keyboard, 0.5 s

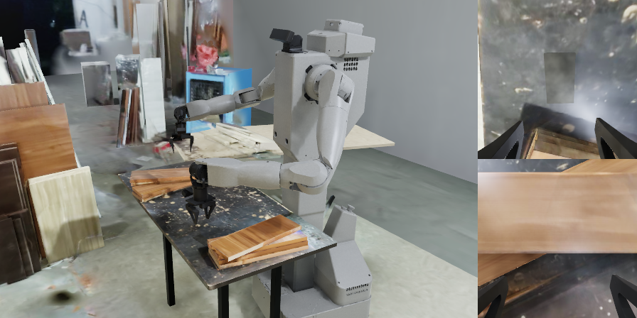R -312 752 2200, 9 85 -52, -99 0 -16, 89. L -152 814 1523, 0 100 0, 75 0 66, 61. Camera 912, 0 34 94, 100 0 0

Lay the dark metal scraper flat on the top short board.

L> d1 f4 s2
